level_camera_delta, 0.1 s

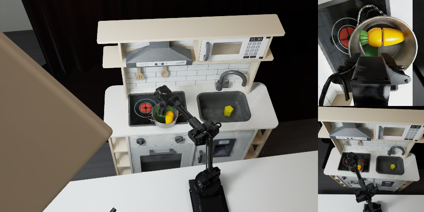R 18 1173 850, -1 99 12, -15 11 -98, 41. Camera 1289, 0 80 59, 100 0 0

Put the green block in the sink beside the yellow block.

R502517500500500500499
